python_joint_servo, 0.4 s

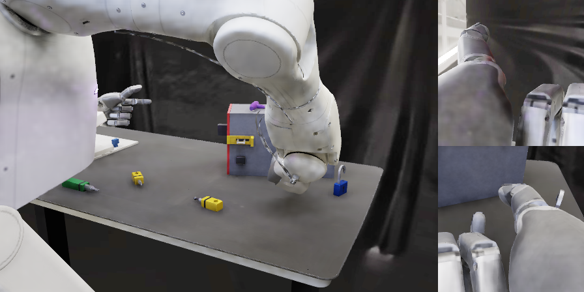R joints 67 -76 -13 78 88 -6 -24, 478 -425 74, 98 17 3, 9 -64 76, 31, tips -44 -79 197, -41 -116 195, -23 -77 97, -3 -80 91, 15 -86 82. L joints 61 -45 -7 90 4 -28 33, 527 81 175, 46 -87 16, 78 31 -55, 97, tips -57 47 199, -60 162 196, -20 77 100, 0 78 93, 19 82 85. Camera -416 -695 397, 84 46 -29, 48 -87 0
right.servo_j([1.174, -1.326, -0.225, 1.366, 1.542, -0.099, -0.413])
right.gripper.move(0.031)
right.move_thumb(-0.044, -0.079, 0.197)
right.move_index(-0.041, -0.116, 0.195)
right.move_middle(-0.023, -0.077, 0.097)
right.move_ring(-0.003, -0.080, 0.091)
right.move_little(0.015, -0.086, 0.082)
left.servo_j([1.060, -0.788, -0.124, 1.570, 0.066, -0.497, 0.574])
left.gripper.move(0.097)
left.move_thumb(-0.057, 0.047, 0.199)
left.move_index(-0.060, 0.162, 0.196)
left.move_middle(-0.020, 0.077, 0.100)
left.move_ring(0.000, 0.078, 0.093)
left.move_little(0.019, 0.082, 0.085)

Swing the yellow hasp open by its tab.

right.servo_j([1.268, -1.339, -0.350, 1.405, 1.424, 0.005, -0.403])
right.gripper.move(0.034)
right.move_thumb(-0.044, -0.080, 0.197)
